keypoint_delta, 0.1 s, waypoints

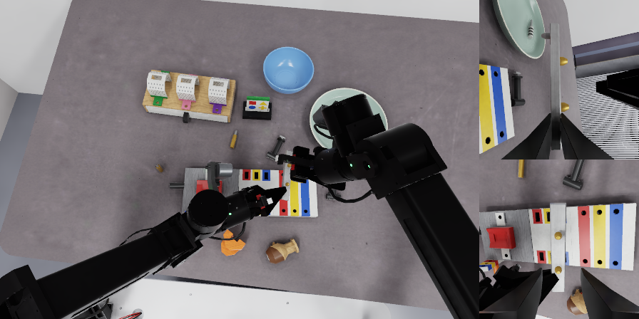R 120 578 159, -33 93 14, 93 35 -10, 33. L 85 624 134, 88 26 41, 34 -93 -12, 8. Camera 763, 0 95 31, 100 0 0

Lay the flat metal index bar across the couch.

R500502500504502500496499501 L500500501498506500503491498
